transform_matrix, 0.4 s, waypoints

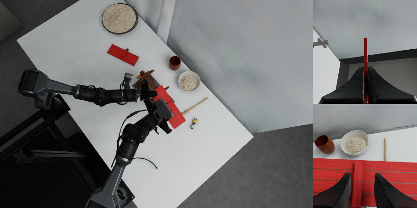R 418 -152 308, 76 10 -65, -6 -97 -22, 28. L 418 -60 290, 83 -54 -15, 3 -23 97, 4. Camera 259 -277 1132, 16 20 -97, 77 -64 0
right matrix: 0.652 -0.055 0.757 0.418 -0.199 -0.975 0.100 -0.152 0.732 -0.215 -0.646 0.308; gripper: 0.028
left matrix: 0.562 0.032 0.826 0.418 0.809 -0.227 -0.542 -0.060 0.171 0.973 -0.153 0.290; gripper: 0.004

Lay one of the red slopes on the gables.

right matrix: 0.662 -0.058 0.747 0.407 -0.193 -0.977 0.095 -0.153 0.724 -0.207 -0.658 0.315; gripper: 0.030
left matrix: 0.518 0.189 0.834 0.442 0.855 -0.136 -0.500 0.000 0.019 0.973 -0.232 0.287; gripper: 0.000
